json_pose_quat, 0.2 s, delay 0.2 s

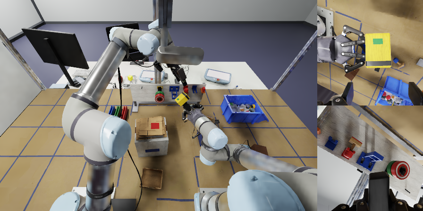R 488 -179 312, 91 24 -34, -39 79 -47, 30. L 535 -137 460, -21 -44 -87, 91 24 -34, 79. Camera -70 -12 926, 68 1 -73, 0 -100 0
{"right": {"position": [0.488, -0.179, 0.312], "rotation": [0.568, -0.312, 0.758, -0.077], "gripper": 0.030}, "left": {"position": [0.535, -0.137, 0.460], "rotation": [0.043, 0.563, 0.787, -0.248], "gripper": 0.079}}

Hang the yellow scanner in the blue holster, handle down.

{"right": {"position": [0.488, -0.178, 0.314], "rotation": [0.569, -0.314, 0.756, -0.077], "gripper": 0.000}, "left": {"position": [0.528, -0.136, 0.442], "rotation": [0.042, 0.562, 0.788, -0.248]}}
